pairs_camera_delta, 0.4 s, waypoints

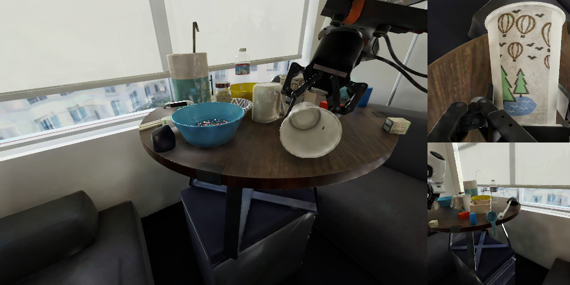R 183 -43 347, -39 92 7, -89 -40 22, 69. Camera 196, -7 -88 -47

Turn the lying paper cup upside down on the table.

position x=-3 y=-14 z=-19 rotation rx=+8.3 ry=-20.5 rz=+3.5 grip=-40
